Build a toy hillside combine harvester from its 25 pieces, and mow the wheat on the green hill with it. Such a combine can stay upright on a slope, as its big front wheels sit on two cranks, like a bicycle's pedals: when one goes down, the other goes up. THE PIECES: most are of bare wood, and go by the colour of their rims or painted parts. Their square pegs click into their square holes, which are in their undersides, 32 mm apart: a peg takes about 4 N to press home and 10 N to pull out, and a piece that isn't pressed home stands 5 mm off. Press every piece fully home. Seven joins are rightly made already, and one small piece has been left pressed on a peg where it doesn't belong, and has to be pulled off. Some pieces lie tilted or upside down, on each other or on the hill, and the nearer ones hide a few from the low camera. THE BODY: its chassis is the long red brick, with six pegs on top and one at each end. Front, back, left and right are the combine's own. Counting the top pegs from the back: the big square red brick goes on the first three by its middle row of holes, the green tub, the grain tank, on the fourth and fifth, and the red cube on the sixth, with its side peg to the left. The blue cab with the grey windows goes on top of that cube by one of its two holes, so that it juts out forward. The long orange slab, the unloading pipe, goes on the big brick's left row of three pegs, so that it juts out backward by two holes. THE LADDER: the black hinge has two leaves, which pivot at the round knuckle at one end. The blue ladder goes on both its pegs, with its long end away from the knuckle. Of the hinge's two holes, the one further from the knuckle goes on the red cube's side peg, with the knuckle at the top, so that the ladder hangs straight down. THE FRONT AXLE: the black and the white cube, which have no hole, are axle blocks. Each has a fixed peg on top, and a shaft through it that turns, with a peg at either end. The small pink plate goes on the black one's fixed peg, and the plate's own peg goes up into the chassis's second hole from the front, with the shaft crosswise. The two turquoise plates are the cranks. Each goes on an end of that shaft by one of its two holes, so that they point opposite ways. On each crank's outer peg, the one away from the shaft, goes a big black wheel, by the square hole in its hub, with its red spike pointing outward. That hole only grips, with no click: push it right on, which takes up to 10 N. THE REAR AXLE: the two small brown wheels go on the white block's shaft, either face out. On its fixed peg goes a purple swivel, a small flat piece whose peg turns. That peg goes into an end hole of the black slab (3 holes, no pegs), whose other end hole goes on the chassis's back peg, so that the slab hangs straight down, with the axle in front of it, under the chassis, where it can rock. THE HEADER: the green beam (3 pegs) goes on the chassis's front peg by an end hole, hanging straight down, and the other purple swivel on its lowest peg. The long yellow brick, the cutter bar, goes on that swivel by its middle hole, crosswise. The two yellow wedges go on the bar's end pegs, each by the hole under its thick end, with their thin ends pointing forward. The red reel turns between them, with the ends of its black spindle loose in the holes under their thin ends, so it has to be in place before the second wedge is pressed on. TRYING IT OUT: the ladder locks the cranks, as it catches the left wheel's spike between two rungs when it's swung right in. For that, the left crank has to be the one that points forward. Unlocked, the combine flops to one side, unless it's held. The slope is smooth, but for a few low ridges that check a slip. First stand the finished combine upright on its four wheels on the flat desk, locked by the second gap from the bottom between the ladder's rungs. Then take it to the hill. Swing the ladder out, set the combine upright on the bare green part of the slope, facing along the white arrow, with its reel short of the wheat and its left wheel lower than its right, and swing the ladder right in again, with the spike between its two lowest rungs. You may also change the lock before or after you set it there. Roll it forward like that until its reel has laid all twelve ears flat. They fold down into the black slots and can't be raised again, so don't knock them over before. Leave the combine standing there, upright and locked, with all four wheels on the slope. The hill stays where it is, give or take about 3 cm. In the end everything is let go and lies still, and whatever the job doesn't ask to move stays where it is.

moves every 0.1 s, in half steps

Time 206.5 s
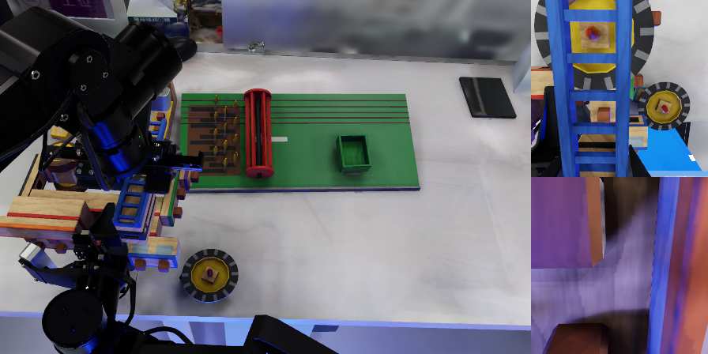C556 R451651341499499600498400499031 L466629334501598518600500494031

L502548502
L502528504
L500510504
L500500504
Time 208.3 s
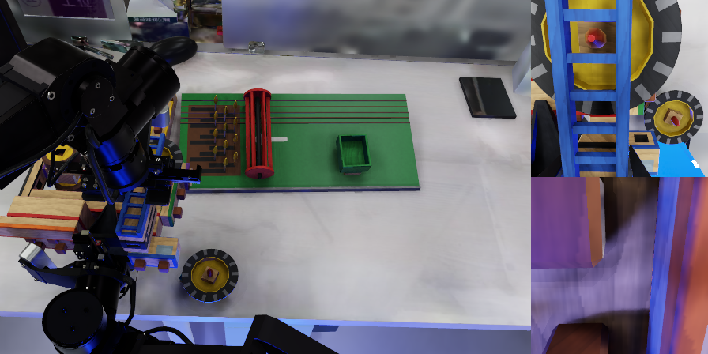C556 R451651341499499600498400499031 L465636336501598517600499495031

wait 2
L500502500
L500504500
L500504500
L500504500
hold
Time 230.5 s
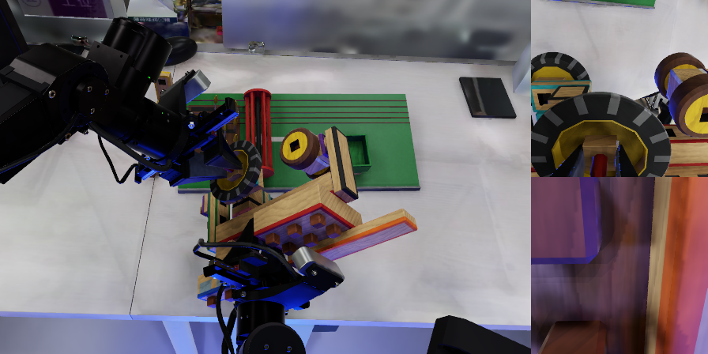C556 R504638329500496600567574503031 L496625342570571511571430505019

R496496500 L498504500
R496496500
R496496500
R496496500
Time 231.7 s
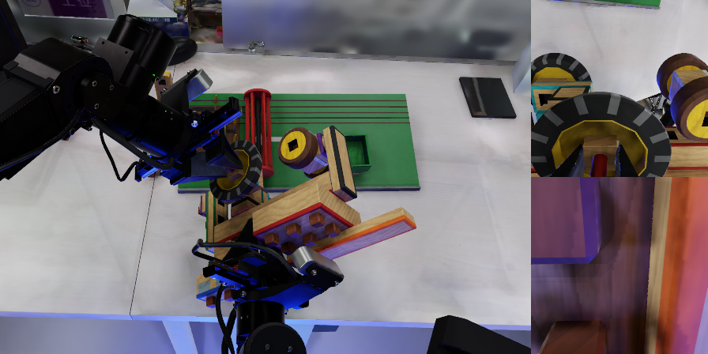C556 R504638329499496600567575504031 L496626342567573510573432505019

R492490499502498504490 L502510494502496504490
R490486499504496506490 L504510496500498506490
R488482499505494508490 L508512495495500510490
R484478497505494510490 L506514498491504509490
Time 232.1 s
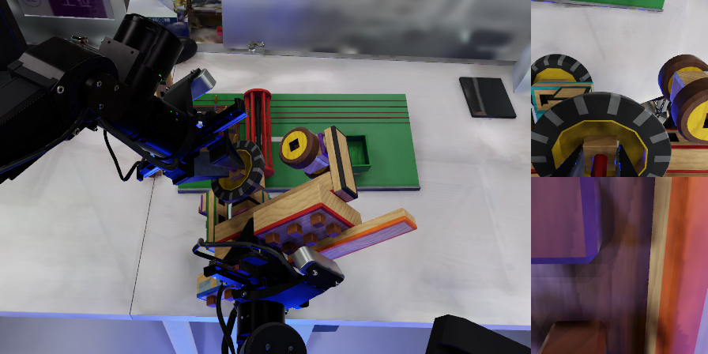C556 R504638329499495600566575504031 L496626342565575512575434505019

R480476497507492510490 L504518496486508505490
R476472496507490510490 L500518494488508499490
R474468496509488511490 L497520492491506493490
R472464494509486513490 L499520490497500492490
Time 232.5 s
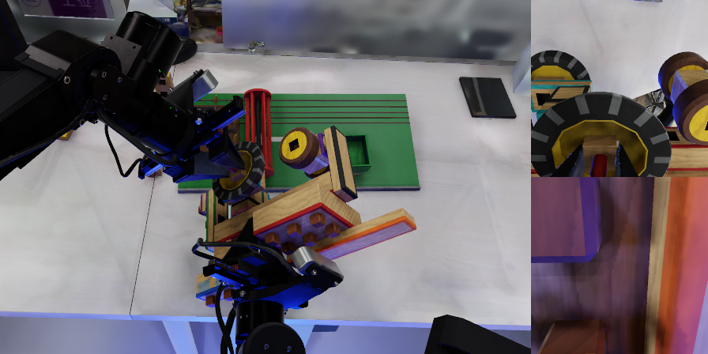C556 R504638329499496600566575504031 L497626342568573507573431505019

R472462494509486515490 L501518488502496496490
R468458494511484517490 L505518490500494504490
R466456494511482519490 L509520489499494512490
R464452494513482521490 L511522489495498514490
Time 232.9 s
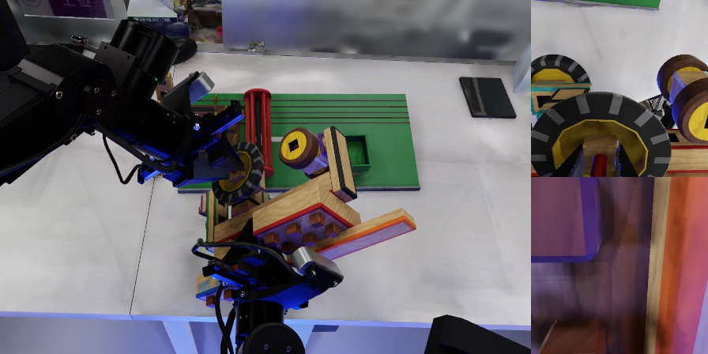C556 R504638329500496600566575504031 L497626342567573512573432505019

R460448495513480521490 L511524489489504515490
R457444493513478521490 L507528489485508509490
R453444491515476521490 L505532486482510505490
R449440489515474521490 L503532484484508499490
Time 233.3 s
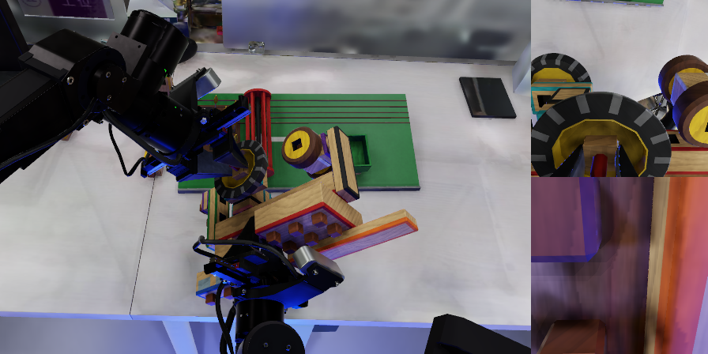C556 R505638330501496600565576503031 L497626343566574508574433505019

R447436490518472523490 L503532482488506495490
R445432490518472525490 L505532480492502497490
R443426488520470529490 L507532479496498500490
R439424488520468531490 L511532479494496506490
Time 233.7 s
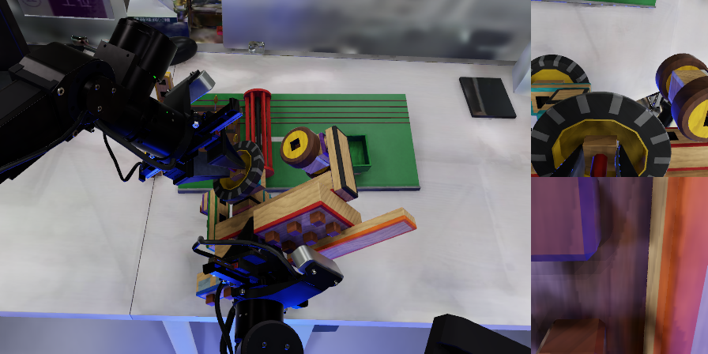C556 R504638330501496600566575503031 L497626343569571510571430504019

R439420488522468533490 L515536479493498515490
R437418486522466535490 L515538479487504517490
R433414487524464534490 L512540477481508517490
R429414485524462534490 L510544475477510512490
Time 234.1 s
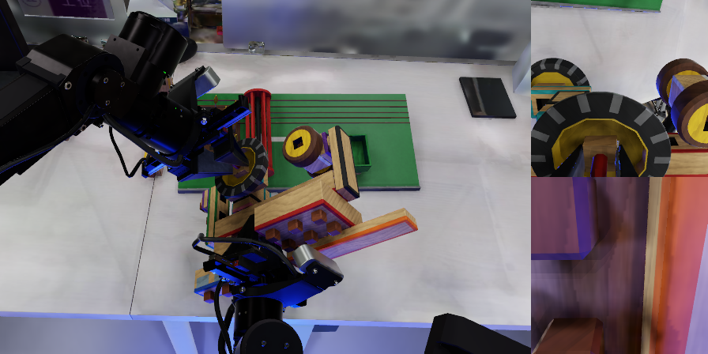C556 R504637330502495600564577502031 L498626344566574511574433505020

R427410483526460534490 L508546473476512506490
R500500500500500500490 L500500500500500500490
L500500500500500500490
R496492500 L502506498
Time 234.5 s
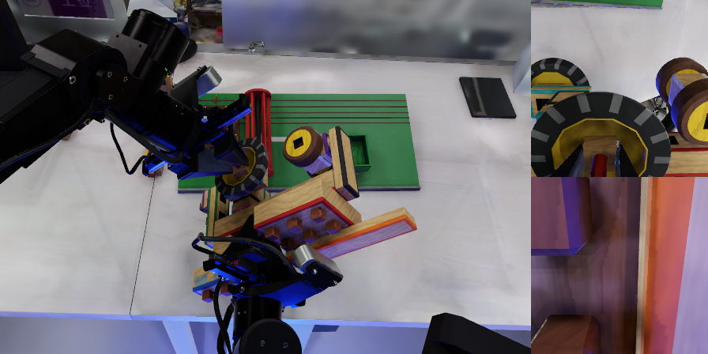C556 R504637330502496600564577502032 L498626344566574509574433505020

R496492500 L502506498
R498494500 L500502498
R500498500 L496500498
L496502498
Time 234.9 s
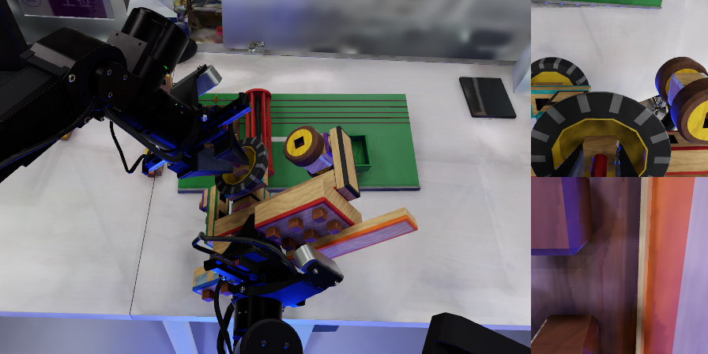C556 R504637330502495600563578503032 L498626344566574509574433504020

L498504498
L498504498
L498504498
L498506498
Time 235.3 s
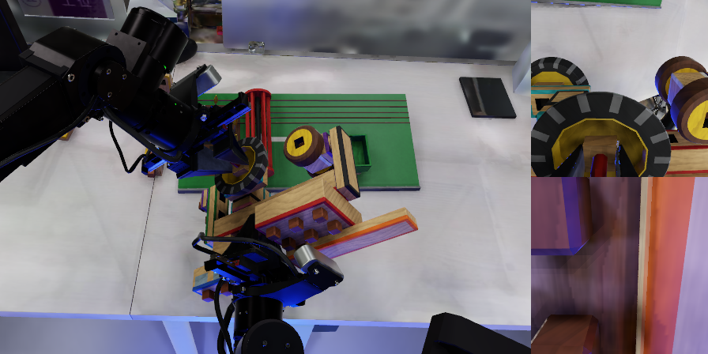C556 R504637330502495600563578503032 L498626344566574509574433504020

L498504498
L498504498
L498504498
R502510500498502494490 L500494500502500500490
R506520500495504490490 L502486504506500496490
R508518499495504490490 L502486504506500496490
R508516499495504492490 L504484502504500496490
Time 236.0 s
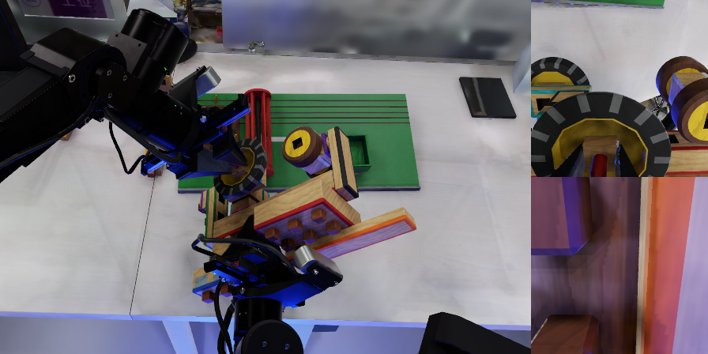C556 R504638330501495600563578503032 L497626344566575509575434505020

R508514499495504492490 L504482504504500496490
R508514499495504492490 L504482504506500496490
R510514499495506492490 L506482504506500494490
R510514499495506492490 L506484504506500494490
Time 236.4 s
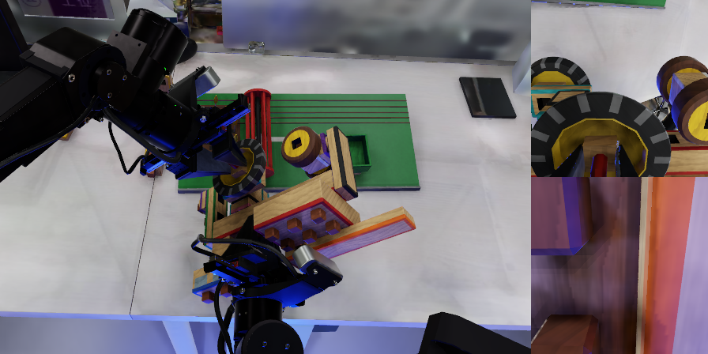C556 R504638330501495600563578504032 L497626344565575509575434505020

R510514499495506492490 L506484504506502494490
R508514499495506492490 L504484504504502494490
R508512499495504492490 L504486504504502496490
R508512499495504492490 L506486502504502496490
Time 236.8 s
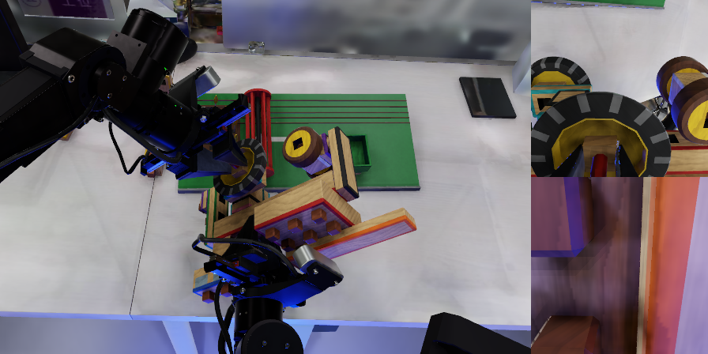C556 R504638330501495600563577503032 L497626344566575509575434505020

R506512500498504494490 L504486502504502496490
R506512500498504494490 L504488502
R504510500498504496490 L504490502
R504510500 L504492502
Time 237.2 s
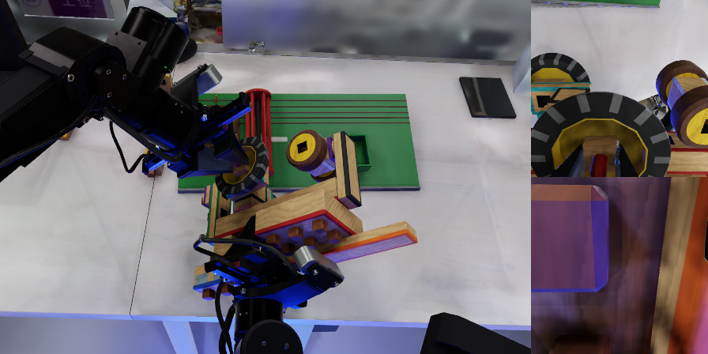C556 R505638330502496600564577502031 L498625344567574509574433504020

R502506500 L500496502
R502506500 L500496502
R502506500 L500496502
R502506500 L500496502
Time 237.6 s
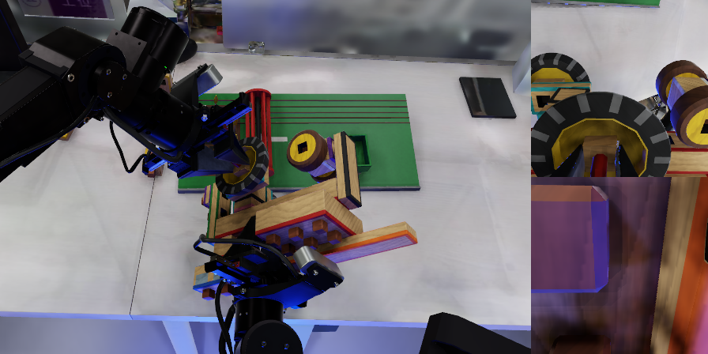C556 R505638330502496600564577502031 L498625344567574509574433504020

R502506500 L500496502
R502504500
hold
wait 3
R498500500 L500502500
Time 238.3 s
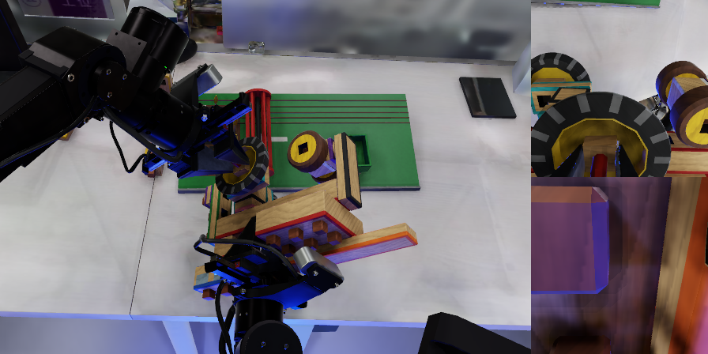C556 R505638330503496600564577501031 L498625344567574509574433504020

R498496500 L500506498498500502490
R498494500 L502508498
R498492500 L502508496
R498492500 L502506498
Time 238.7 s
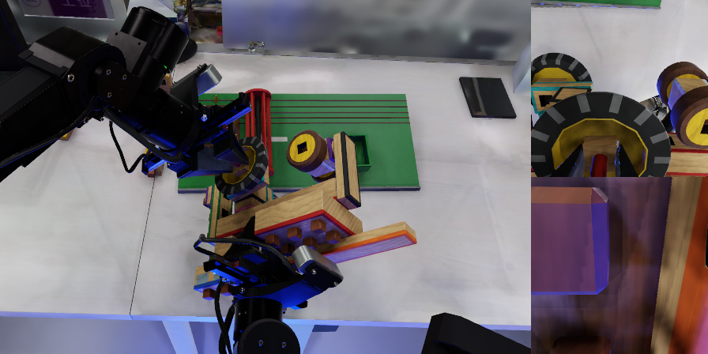C556 R505639330503497600566576500031 L498625344566574509574433504020

R498492498 L502506498
R498492498 L502508496
R498494500 L502508496
R496494500 L502506498
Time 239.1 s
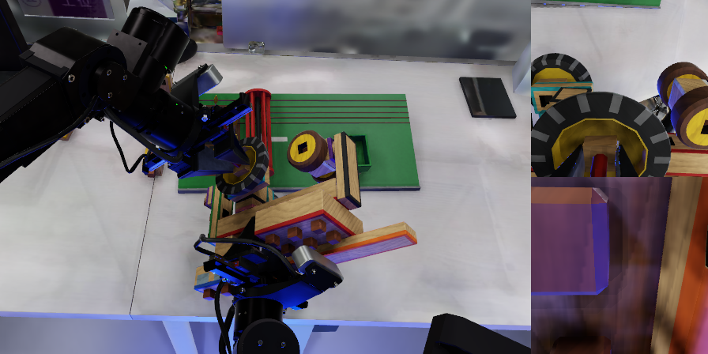C556 R505638330504497600566575500031 L498626344566574509574433503020

R496494500 L500506498
R496494500 L500506498
R496494500 L500506498
R498494500 L500506498
R498494500 L500504498
R498494500
R498494500
R498496500
R498496500
R498496500
R498496500
R498496500
R498496500
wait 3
L498502500500500500519
L498502500500500500519
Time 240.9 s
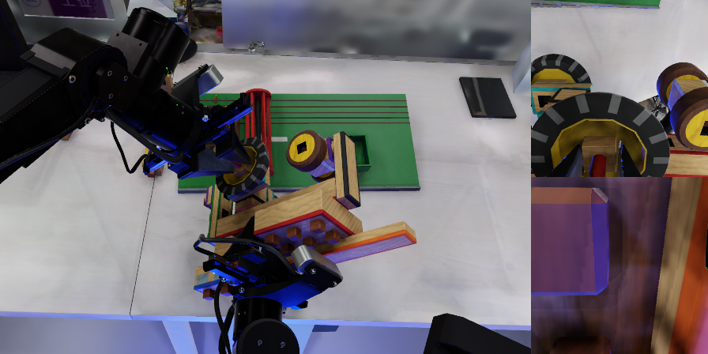C556 R505638330503497600566575500031 L498625344567574509574433503029

L498502500500500500515
L496506496
L496506496
L496504498
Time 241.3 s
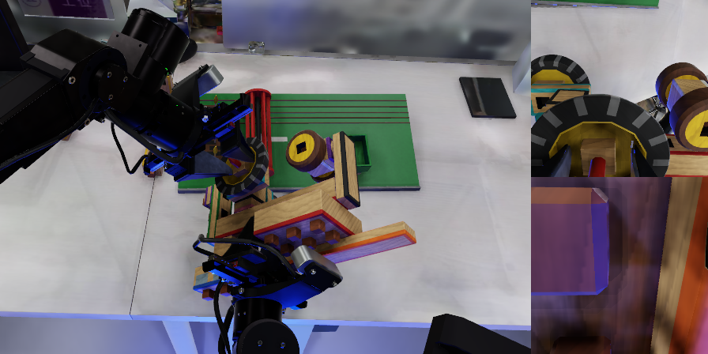C556 R505638330503497600566575500031 L498626344567574509574433503037

hold
R500500500 L492498497
R500502500500500498490 L488492497498500502500
L484486497
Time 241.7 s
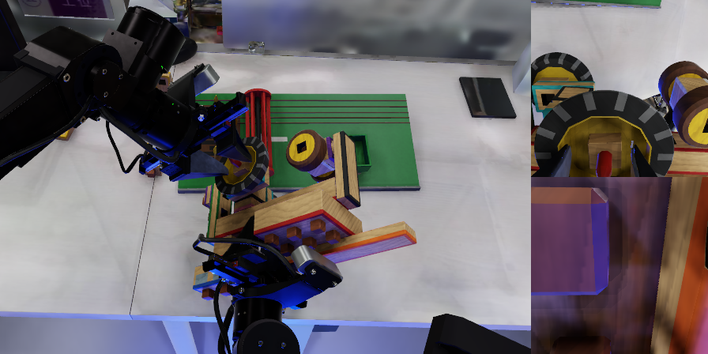C556 R505638330503497600565576501031 L497625344566574509574433504037

L486482497
L486482495
L486480495
L482476497502504500500
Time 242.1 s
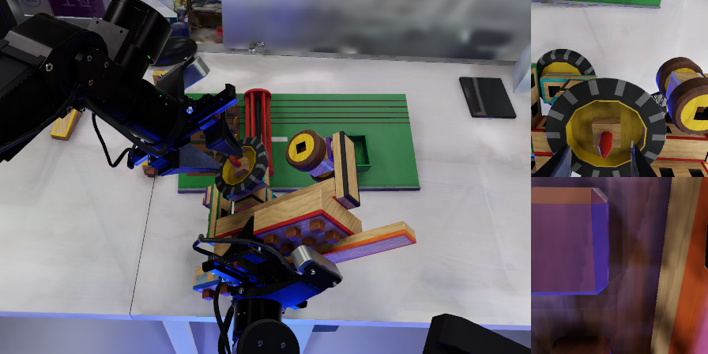C556 R505638330503497600566575501031 L494621343566575509575433504037

L474472500504506498500
L477484514519524491500
L482498527535538484500
L487512537551548478500
